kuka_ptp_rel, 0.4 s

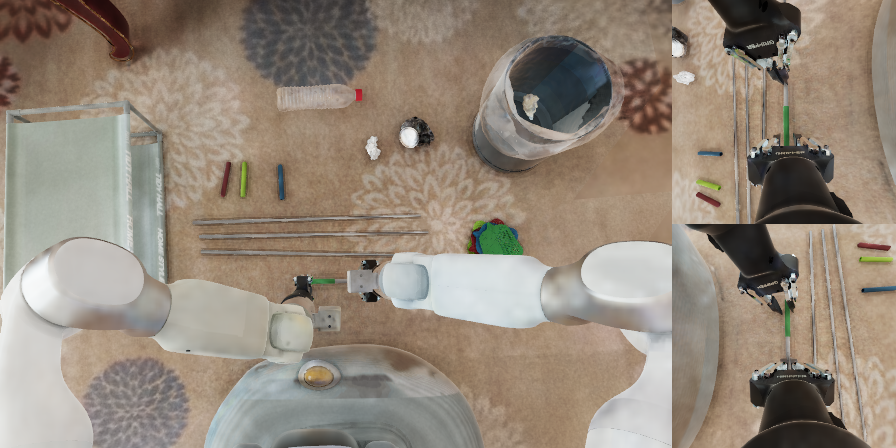R joints 7 60 -101 85 50 -20 -5, 312 -92 41, 1 27 -96, 100 -4 0, 6. L joints -8 -79 111 -90 -72 29 -32, 314 18 37, 30 -11 -95, -95 2 -31, 26. Camera 309 -32 1063, 14 -2 -99, -4 -100 1

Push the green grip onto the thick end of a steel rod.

R: PTP_REL {A1 -0.14, A2 0.69, A3 0.33, A4 -0.19, A5 0.45, A6 -0.65, A7 0.16}
R: GRIP(0.0)
L: PTP_REL {A1 -3.82, A2 2.52, A3 0.23, A4 -4.26, A5 -0.38, A6 0.13, A7 2.64}
L: GRIP(26.5)
